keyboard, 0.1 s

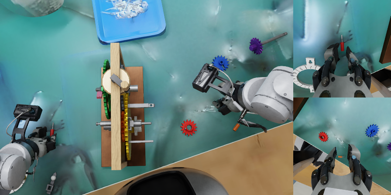R 206 841 150, -28 95 14, 55 4 83, 34. L -295 927 46, 16 92 36, 99 -14 -9, 19. Camera 946, 0 98 18, 100 0 0

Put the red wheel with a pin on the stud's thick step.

R> a7 f2 s7 q2 l1 L> a1 r5
